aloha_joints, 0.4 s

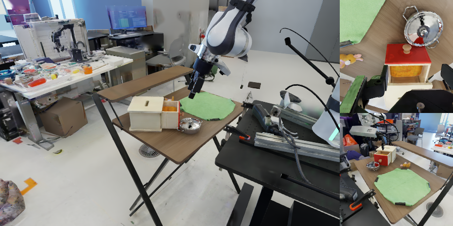R joints 5 16 10 -140 31 175 -49, 545 126 163, 29 18 -94, -53 85 0, 87. Camera 146 845 529, 50 -71 -50, -82 -58 0
[0.091, 0.285, 0.175, -2.440, 0.539, 3.048, -0.848, 0.99]

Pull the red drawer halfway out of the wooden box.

[0.091, 0.277, 0.172, -2.445, 0.534, 3.044, -0.844, 1.00]
